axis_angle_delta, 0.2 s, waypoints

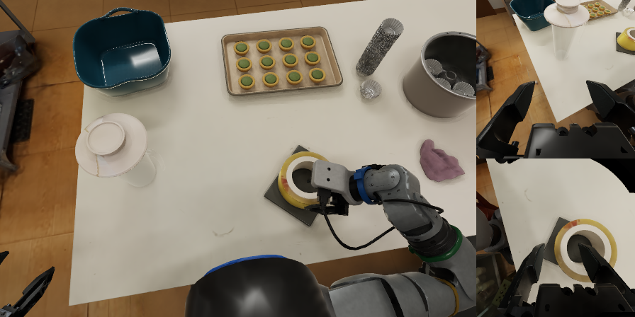R 194 -170 94, 24 56 -80, 91 -41 -1, 56. L 163 341 193, 71 -40 -58, -48 -88 2, 82. Camera 82 13 652, 37 -8 -92, -22 -98 0

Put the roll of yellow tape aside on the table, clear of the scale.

right position: 0.5 0.8 -2.0; rotation: -0.46 -0.34 0.82 0.4; gripper: 5.5
